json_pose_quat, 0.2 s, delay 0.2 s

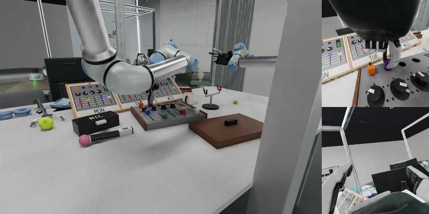R 771 -800 395, 59 71 37, 80 -53 -27, 94, tips 37 78 213, 34 190 206, 11 102 144, -14 105 142, -31 108 141. L 602 -17 73, 0 0 -100, 98 -20 0, 25, tips -29 99 211, -31 138 211, -14 98 148, 10 103 143, 26 109 141. Camera -361 557 398, 78 -54 -31, -57 -82 0
{"right": {"position": [0.771, -0.800, 0.395], "rotation": [0.458, -0.537, -0.160, -0.690], "gripper": 0.094, "thumb": [0.037, 0.078, 0.213], "index": [0.034, 0.190, 0.206], "middle": [0.011, 0.102, 0.144], "ring": [-0.014, 0.105, 0.142], "little": [-0.031, 0.108, 0.141]}, "left": {"position": [0.602, -0.017, 0.073], "rotation": [0.002, -0.774, -0.633, 0.001], "gripper": 0.025, "thumb": [-0.029, 0.099, 0.211], "index": [-0.031, 0.138, 0.211], "middle": [-0.014, 0.098, 0.148], "ring": [0.010, 0.103, 0.143], "little": [0.026, 0.109, 0.141]}}

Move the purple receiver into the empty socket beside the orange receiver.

{"left": {"position": [0.602, -0.017, 0.068], "rotation": [0.001, -0.774, -0.633, 0.002], "gripper": 0.000, "thumb": [-0.029, 0.098, 0.211]}}
